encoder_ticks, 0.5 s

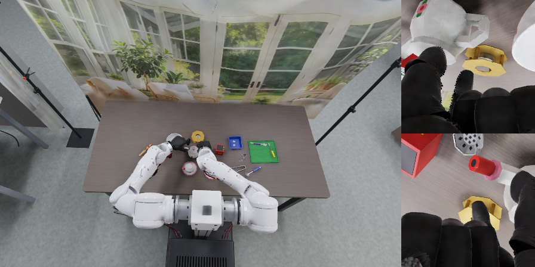R joints -66 -78 32 -91 -87 31 54, 462 6 83, 5 27 -96, -99 17 -1, 38, tips 4 -117 198, 9 -170 195, -3 -123 118, 10 -123 107, 24 -121 99. L joints 74 -51 -52 -82 40 -20 -8, 481 114 91, -12 -67 -73, 98 -17 0, 26, tips -21 122 197, -20 157 194, -28 122 116, -12 121 111, 6 120 103. Camera -155 36 1408, 49 -1 -87, 2 -100 2
1302,1166,2407,1008,1060,2405,2658,38,4,-117,198,9,-170,195,-3,-123,118,10,-123,107,24,-121,99,2886,1471,1455,1113,2503,1816,1961,26,-21,122,197,-20,157,194,-28,122,116,-12,121,111,6,120,103

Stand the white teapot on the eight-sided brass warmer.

1302,1166,2407,1008,1059,2405,2658,40,4,-117,198,9,-170,194,-3,-123,118,10,-123,107,24,-121,99,2890,1465,1453,1138,2498,1798,1980,28,-20,122,196,-20,157,194,-28,122,116,-12,121,111,6,120,103
